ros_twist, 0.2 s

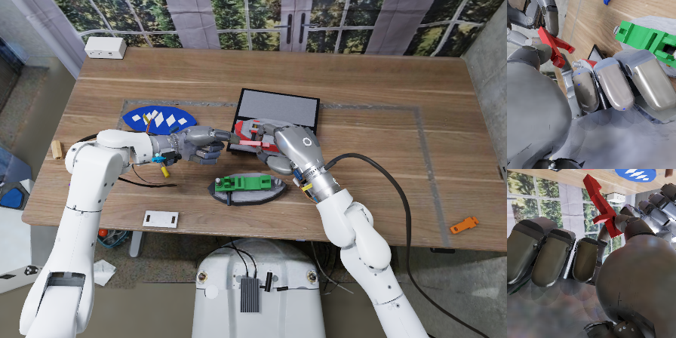R 486 -11 224, 41 63 -66, -90 16 -41, 7, tips -60 -155 223, -60 -171 223, -31 -144 132, -12 -150 119, 3 -158 114. L 494 36 223, -30 -95 8, 37 -19 -91, 8, tips -61 155 217, -61 172 218, -29 146 128, -12 151 120, 5 160 111. Camera 121 -9 855, 42 1 -91, 0 -100 -2

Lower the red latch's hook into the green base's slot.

right_twist: {linear: {x: 0.000, y: 0.000, z: 0.002}, angular: {x: 0.00, y: 0.00, z: 0.00}}
right_gripper: {position: 0.026}
right_thumb: {thumb_x: -0.006, thumb_y: 0.008, thumb_z: 0.004}
right_index: {index_x: -0.004, index_y: -0.008, index_z: 0.004}
right_middle: {middle_x: 0.000, middle_y: 0.000, middle_z: 0.000}
right_ring: {ring_x: 0.000, ring_y: 0.000, ring_z: 0.000}
right_little: {little_x: 0.000, little_y: 0.000, little_z: 0.000}
left_twist: {linear: {x: 0.000, y: 0.000, z: 0.000}, angular: {x: 0.00, y: 0.00, z: 0.00}}
left_gripper: {position: 0.000}
left_thumb: {thumb_x: 0.000, thumb_y: 0.000, thumb_z: 0.000}
left_index: {index_x: 0.000, index_y: 0.000, index_z: 0.000}
left_middle: {middle_x: 0.000, middle_y: 0.000, middle_z: 0.000}
left_ring: {ring_x: 0.000, ring_y: 0.000, ring_z: 0.000}
left_little: {little_x: 0.000, little_y: 0.000, little_z: 0.000}
